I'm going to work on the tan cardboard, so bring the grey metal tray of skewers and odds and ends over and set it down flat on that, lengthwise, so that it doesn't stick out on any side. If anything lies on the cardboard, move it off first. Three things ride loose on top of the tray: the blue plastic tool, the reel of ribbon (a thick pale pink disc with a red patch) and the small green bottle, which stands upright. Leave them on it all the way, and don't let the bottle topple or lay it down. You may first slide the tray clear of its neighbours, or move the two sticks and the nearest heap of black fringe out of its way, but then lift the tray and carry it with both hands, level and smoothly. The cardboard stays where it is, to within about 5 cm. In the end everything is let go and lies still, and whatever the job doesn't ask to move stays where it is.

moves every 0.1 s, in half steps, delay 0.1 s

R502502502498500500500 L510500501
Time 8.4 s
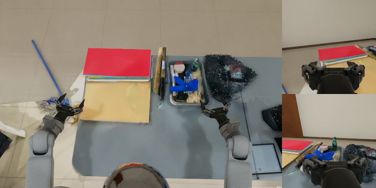C562 R582771395477524595597501523102e581759235 L410769394529528591595497470102e396756236

R502502502496500500500 L522502502498500498500
R507504505492500501491 L553504503494500497488
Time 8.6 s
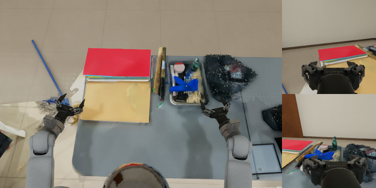C562 R582772395478525594597502523102e581759235 L411770394529528591596497471102e397756236

R509506507488498501491 L573504504490500497488
R513506511482498504481 L607502505488500497476
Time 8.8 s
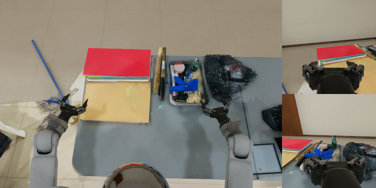C562 R583773395478527594597502523100e582759236 L414770394529530591596496471099e398757237

R515510513478498504486 L623502509488500495482
R518510517476496502476e562474543 L643500509487502493472e534522541
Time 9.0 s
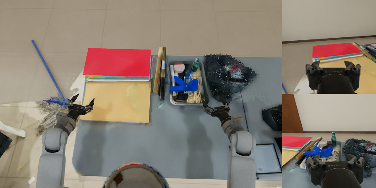C562 R584774396476535591597506523087e586758240 L427772395528536589596492473082e402760240

R522516518472496502482e573464550 L639502510486500495480e513514551
R530522519466496503470 L645502507484502495472
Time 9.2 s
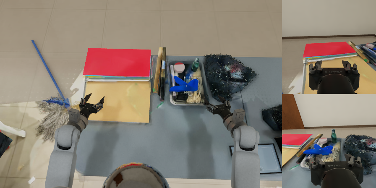C562 R586776397474543586597511524073e593754244 L441773396528540587596489474067e405762245

R530526521462496505479 L645504507483502493481
R544540516456496498470e660310586 L637514504484502497474
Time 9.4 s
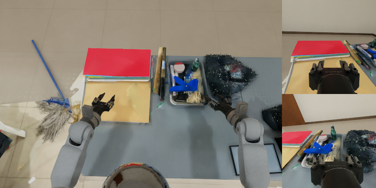C562 R586777399470551580595518524055e606744250 L456773397529545584596484475051e401761254

R548542518455496496480e614318604 L641522504484502497482
R550540518460496498473 L635530506484500497477
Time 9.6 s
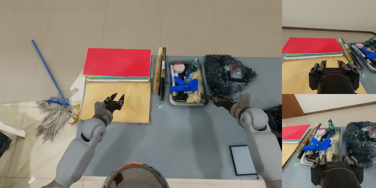C562 R589781401468563571595523522038e621726259 L470774398530549582595481477036e400760264

R550538520460496500482 L635534508484500495485
R548536518462498501482e511366622 L633544506482500496483e579510573
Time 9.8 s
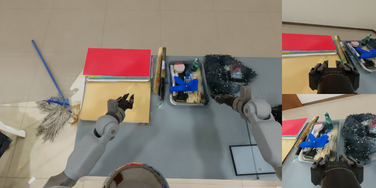C562 R591784402466570563594526521027e626715267 L480776399530552580595479478026e404761272

R552536517462498501490e494366631 L629548507482500496490e584506567
R560532519466500499493e477374629 L623554509484500495492
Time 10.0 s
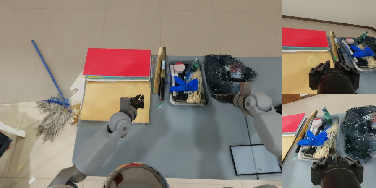C562 R591788403464575555593530521014e627706276 L495780399531557576595475480015e412762279

R562526521468500497500e463388626 L615558508486498497500
R562516521475500494495e459412606 L591556506488498499500
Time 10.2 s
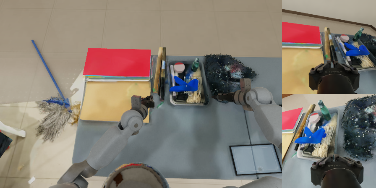C562 R592793403460580544592536518005e625695289 L511785401533561572594471481007e424763285

R556510521483502491500e459440582 L575550503488500499500e534484547
R535508513491502493500 L543536504492498499496e504480548
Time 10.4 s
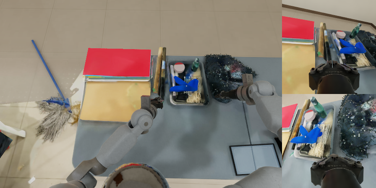C562 R597794405461584538592536515000e622688299 L521790401534564569594469483004e431763289

R512510503494500499500 L522520504
R504504502 L508516501
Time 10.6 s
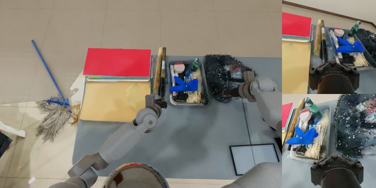C562 R600795406462586535593535514000e619685303 L525793402534565568594468484000e432761293

R504500502 L504506500e497494512
Le495494510
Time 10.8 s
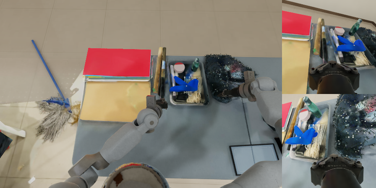C562 R600795406462586535593535513000e618685304 L526794401533565568594469484000e432761294

hold
hold
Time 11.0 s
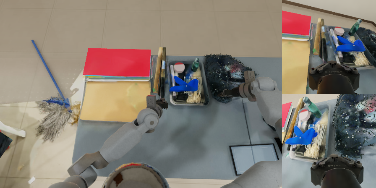C562 R601795406463586535593535513000e618685304 L526794402533565568594469484000e431760295

hold
R496506502500498500500 L502504504
R492512503 L505510508
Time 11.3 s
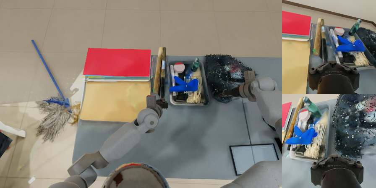C562 R600795406462586535593535513000e618685304 L526794402533565568594469484000e431760295

R485530507 L512520519e493480537
R479542510e477506530 L518528526e494474549
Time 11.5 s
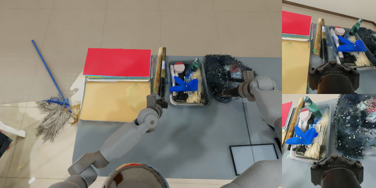C562 R599797406462586534592536514000e617686305 L527795403533565568594468485000e431759297

R473548512e471508537 L513536535
R479550512 L515544533
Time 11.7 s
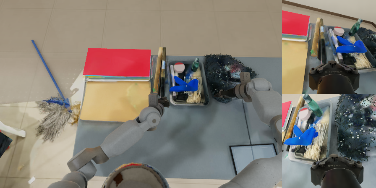C562 R596801408461585535592536514000e615687308 L529798406533565568594468484000e431757301

R483540510 L516534525e510476541
R484528505 L516522517e502472542
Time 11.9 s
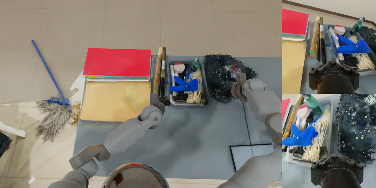C562 R594805409462586534592536514000e613688311 L531802409534565568594468484000e433755304

R482510506 L513506509
R478500504502498502500e487488515 L516500499498502500500
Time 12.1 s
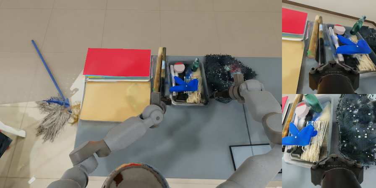C562 R592808409462586534593535514000e611689312 L532803411533565568594469484000e433753308

R474498502502496504500e485484517 L521494492498502496500e496486518
R480498500500496502500 L518492494500502496500e490484523
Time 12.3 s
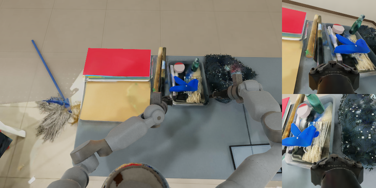C562 R591808410461585535592536514000e611689313 L534803410533566568594469484000e434753308

R474498500 L518490494
R468496501499496506500 L524488494502504496500
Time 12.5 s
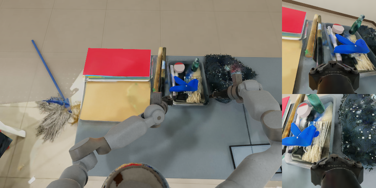C562 R591808410461586535592536515000e610687314 L534803410534566567593468485000e432751311

R468496501499496506500 L524490494502504496500
R470496503500496504500 L523490492500504496500e499492510
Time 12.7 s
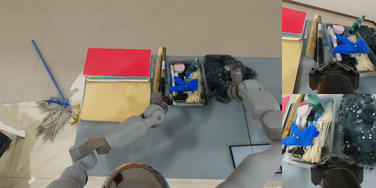C562 R590808410461586534592536515000e610688314 L534803410533566568594468485000e432750311

R470496503 L523490492500504496500e499492510
R470496503501496506500 L523488492502504496500
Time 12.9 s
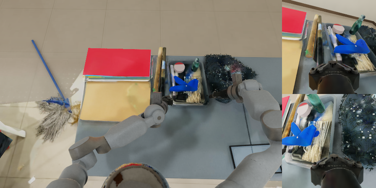C562 R590808410461586534592536515000e610688314 L534803410533566568594468485000e432750312

R470496503501496506500 L523488492502504496500
R470496503e493494509 L523488492500504496500
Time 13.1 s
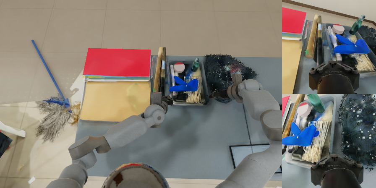C562 R590808410461586534592536515000e610688315 L534803410533565568594468485000e432750312

R470496503 L523488492500504496500
R472496502 L523488492500504496500
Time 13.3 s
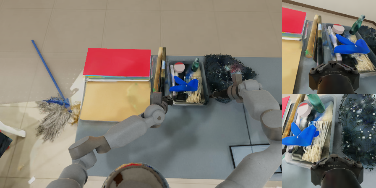C562 R590808410461586534592536515000e609687315 L534803410533566568594468485000e432750312

R470496503 L523488492500504496500
R470496503 L523488492500504496500
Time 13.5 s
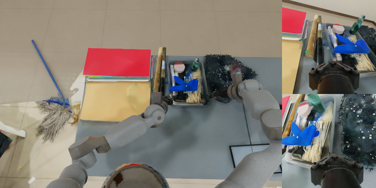C562 R590808410461586534592536515000e609687315 L534803410533566568594469485000e432750312

R468496501 L525488490500504496500
R464496499 L529488487500504496500
R459494494 L534486481499506494500
R453494488501498506500 L540486476501506494500e499490512
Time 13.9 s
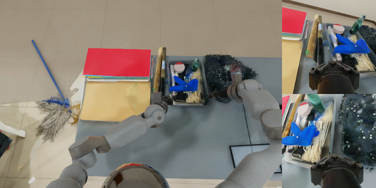C562 R590808410462586534592535515000e609687315 L534803410533566568594469485000e432749312

R454494480501498508500e502476498 L537486469501506494500e493490511
R453494472501498508500e504472498 L536488459500508496500
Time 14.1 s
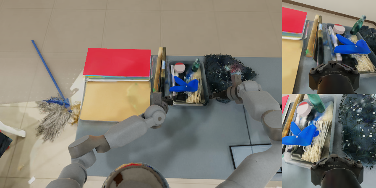C562 R590808408462586535593535514000e610685314 L534803410532565569594469486000e431749313

R454494458499496506500 L535486445499510494500
R453492446499498506500 L534486435499512492500
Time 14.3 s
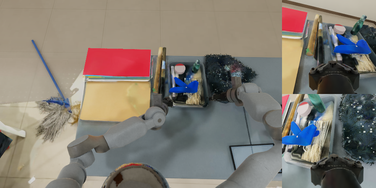C562 R590808405463586535593535513000e612682313 L533803407532565568594470485000e429749313

R453492440499500508500 L532486427499512494500
R450490436499500510500 L529486425499512494500
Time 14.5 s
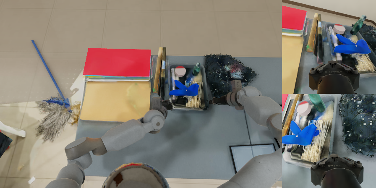C562 R589808400464586535593534512000e615680309 L533803403533565568594469484000e427750311

R450490434501500508500 L527488425499512494500e471502491
R450488434501502508500 L528488427499514494500e471500493
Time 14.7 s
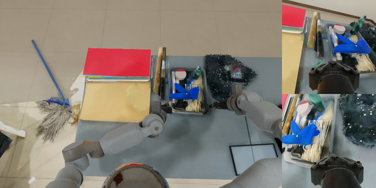C562 R589808393464586536593534510000e618678304 L532803397535565567593469482000e423751309

R451488444501502508500 L526488435497514494500
R452488454501502508500 L527488441497512494500
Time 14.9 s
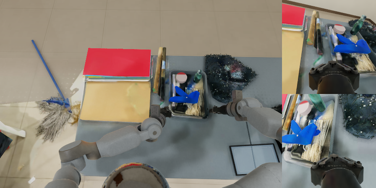C562 R588808387465586537594534508000e622677299 L532803392536565567593469480000e420751308

R455488470501500508500 L528488453497512494500
R458488480501498508500 L531488461499510494500
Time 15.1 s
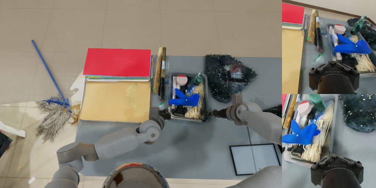C562 R587808382466586537594534507000e624677295 L531803389537566566593469478000e418751307

R461488493501498508500 L534488471499508494500
R464488499501496508500 L536490475497508494500
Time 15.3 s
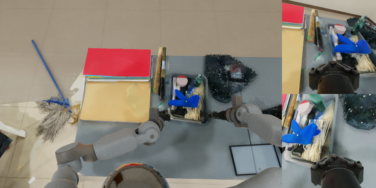C562 R586808381466586537594535506000e624676294 L530803388537566566593470478000e417751307

R464488501501496506500 L534490477497508494500
R464488503503496506500 L534490475497508494500
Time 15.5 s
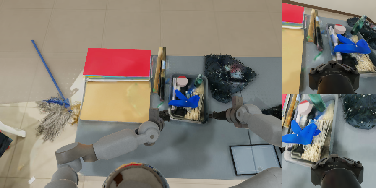C562 R586808381466586537594535506000e624676293 L530803388538566566593470477000e417751307

R464488503503496508500 L534490477499508492500
R464488501501496508500 L534490477499508492500
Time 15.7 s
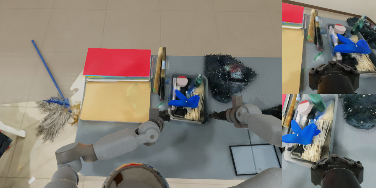C562 R586808381466586538594534506000e624676293 L530803388538565565592470477000e417751307

R464488501501496508500 L534490477497508494500
R464488503501496506500 L534490477497508494500
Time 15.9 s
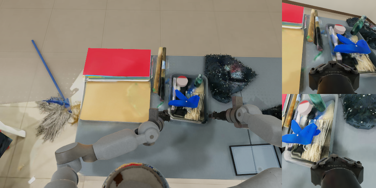C562 R586808380466586538594535506000e624676293 L530803388538565566592469477000e417751307

R464488503501496506500 L534490477497506494500
R464488503501496508500 L534490477497506494500
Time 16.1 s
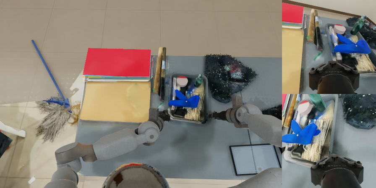C562 R586808380466586537594535506000e624676293 L530803388538565565592469477000e417751307

R464488503503496508500 L534490477497506494500
R464488503503496506500 L534490477497506494500
R464488503501496506500 L534490477497506494500
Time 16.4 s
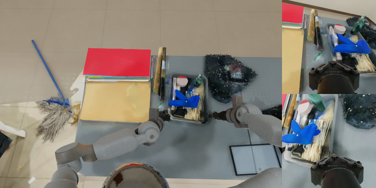C562 R586808380466586537594535506000e624676293 L530803388538565565592469477000e417751307

R464488503501496506500 L534490477497508494500
R464488503501496508500 L534488477499508494500
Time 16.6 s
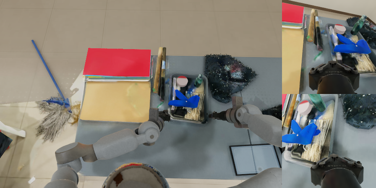C562 R586808380466586538594535506000e624676293 L530803388538566565592470477000e417751307

R462488497501496508500 L534488471499508492500
R461488491503498506500 L531490467497508492500
R457488472503500506500 L526490454497512494500
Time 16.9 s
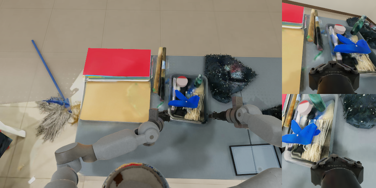C562 R586808380466586538594535505000e625676292 L530803387538565565592469477000e416751307

R452486456501502508500 L523490442497514494500
R448486438501506508500 L518490428497516494500
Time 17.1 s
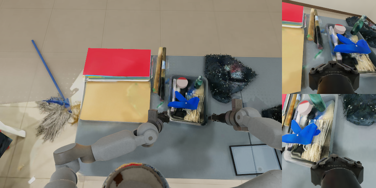C562 R585808376467586538594534504000e626676289 L529803385539566565592469475000e414751306

R443486427501508506500 L513490421499520494500
R438488417501510508500 L509490417499522494500
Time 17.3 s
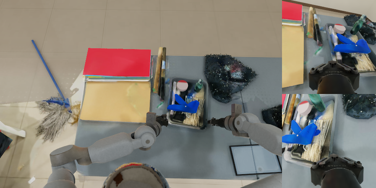C562 R583808370469586540594534500000e628676283 L528803380542566563591469472000e410751304

R434486413501512508500 L505490417497522494500
R432488412501516506500 L505490421497526494500
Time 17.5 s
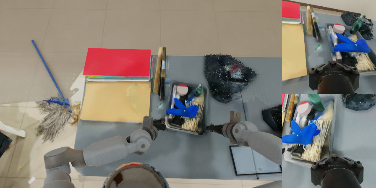C562 R581808361471586542594534495000e631677276 L526803374545565561589469467000e405750302

R426486412503518508500e513524419 L502490428497530494500
R420486413495522510500e508522435 L500490436497534494500
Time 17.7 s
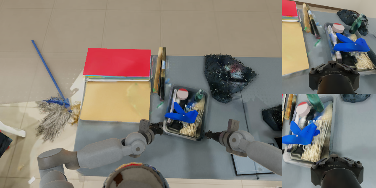C562 R577808353475586544593534488000e632679268 L523803368550565557586469460000e399747301

R418486413487524513500 L501490440497538494500
R411484424485528515500 L500490452497542494500
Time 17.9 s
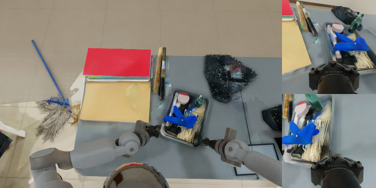C562 R572808343478587544591535476000e633681262 L520804364556565551581469451000e392743300

R409484430485532515500 L502490458495544494500
R404486436483532518500 L505492467496546496500
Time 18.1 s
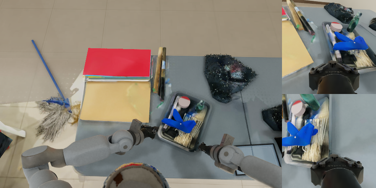C562 R566808335481589541585536462000e633681261 L518804362562566542574469440000e387738302

R401486445484534520500 L509492471497550494500
R400484457488534521500 L514494473495550494500
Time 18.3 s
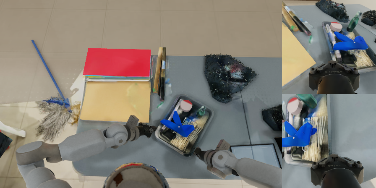C562 R559809327483591537576536446000e633682264 L516803362568566532563469429000e384733305

R398482465490534523500e492524549 L514496473494550497500
R402482477492536525500e490534543 L518496474494550497500
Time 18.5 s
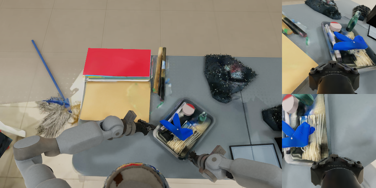C562 R551809321483593533564536433000e632683270 L514804363572566521551470419000e383728309

R405482488494536525500 L520498476493548495500e534458563
R418482499500528522500 L522498474493542495500e537464557
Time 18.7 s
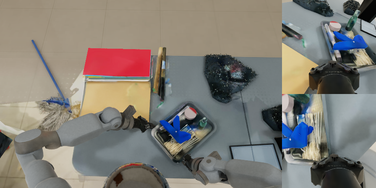C562 R545809317481593531554536424000e632686273 L514804364574566512541470414000e385725313

R430482508504522520500e496552496 L521498470496536496500
R453482518505514512500e500550478 L523498468494524497500
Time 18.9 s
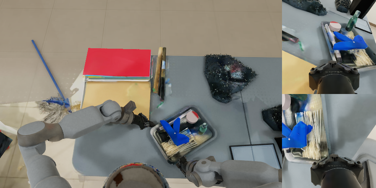C562 R535809313478593530539537416000e630691276 L514804365575566500526470408000e389720320

R470482525507510507500 L523498464494518497500
R483482530508504505500 L521498462494512497500
